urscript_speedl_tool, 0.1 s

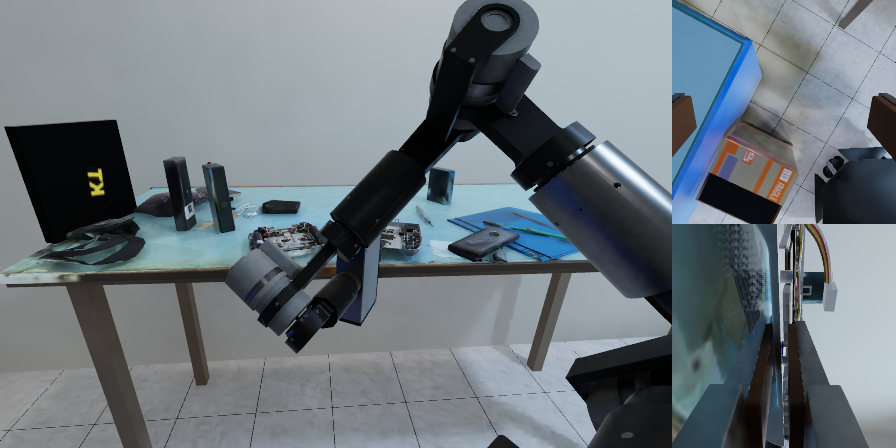R 86 267 559, 40 8 91, 3 -100 8, 5. L -620 73 76, -17 95 26, 83 -1 56, 74. Base. Head -36 22. Camera 291, 0 37 93, 100 0 0

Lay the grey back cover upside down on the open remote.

speedl(in_tool([-0.001, 0.014, -0.001, 0.00, 0.00, 0.00]), a=5) # right
rq_move(255) # right
speedl(in_tool([0.000, 0.000, 0.000, 0.00, 0.00, 0.00]), a=5) # left
rq_move(0) # left
set_base([0.000, 0.000, 0.00])
set_head([0.00, 0.00])
